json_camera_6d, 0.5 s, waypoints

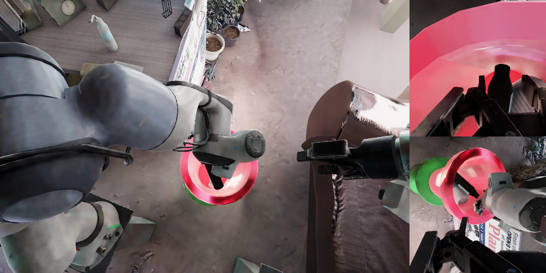R 233 62 512, -62 17 77, -76 -38 -53, 88. L 13 62 869, -32 12 94, 83 -43 34, 49. Camera 1041, 0 -36 -93
{"right": {"position": [0.233, 0.062, 0.512], "rotation": [-0.208, 0.908, -0.363, -0.758, -0.384, -0.527], "gripper": 0.088}, "left": {"position": [0.013, 0.062, 0.869], "rotation": [-0.448, -0.893, -0.039, 0.833, -0.433, 0.344], "gripper": 0.049}}

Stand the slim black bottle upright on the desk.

{"right": {"position": [0.234, 0.062, 0.512], "rotation": [-0.208, 0.908, -0.363, -0.758, -0.384, -0.527], "gripper": 0.088}, "left": {"position": [0.018, 0.067, 0.878], "rotation": [-0.448, -0.894, -0.027, 0.837, -0.430, 0.338], "gripper": 0.048}}
